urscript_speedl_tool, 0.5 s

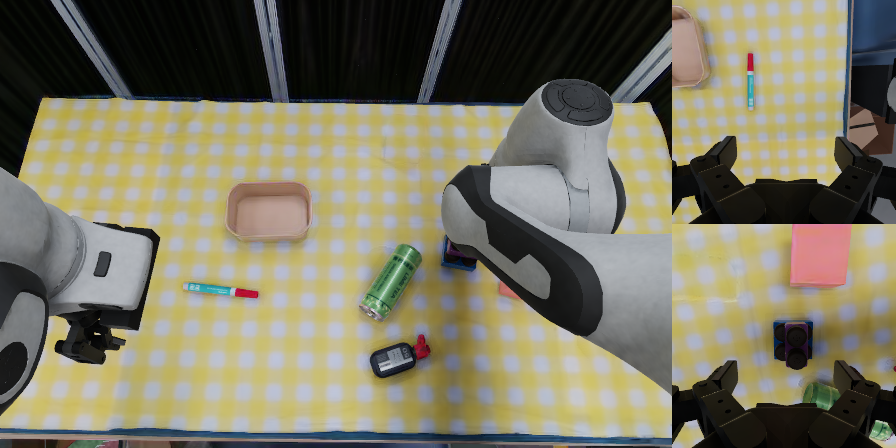R 256 706 291, 3 100 1, -21 2 -98, 85. L -253 548 116, -2 100 1, -8 1 -100, 85. Camera 862, 0 93 37, 100 0 0

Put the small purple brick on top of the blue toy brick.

speedl(in_tool([0.000, 0.001, 0.003, -0.01, 0.00, 0.00]), a=5) # right
rq_move(1) # right
speedl(in_tool([0.000, 0.000, 0.000, 0.00, 0.00, 0.00]), a=5) # left
rq_move(0) # left
